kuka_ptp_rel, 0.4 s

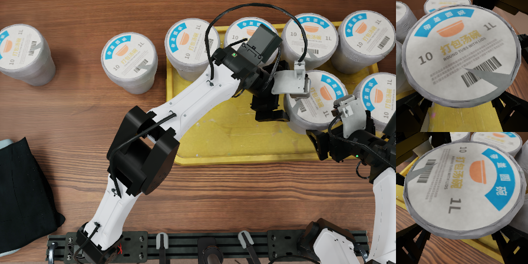R joints -28 64 39 -36 -36 -44, 270 -283 143, 63 34 -70, 44 -90 -4, 93. L joints -44 131 112 -41 37 48, 335 -195 137, -12 -71 -69, -98 18 -2, 94. Camera 19 16 897, 30 1 -95, -1 -100 -1

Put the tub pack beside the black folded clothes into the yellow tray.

R: PTP_REL {A1 -1.62, A2 1.83, A3 -0.87, A4 0.98, A5 -0.37, A6 -1.36}
R: GRIP(93.4)
L: PTP_REL {A1 -0.48, A2 2.60, A3 3.01, A4 -0.60, A5 0.30, A6 0.23}
L: GRIP(93.3)
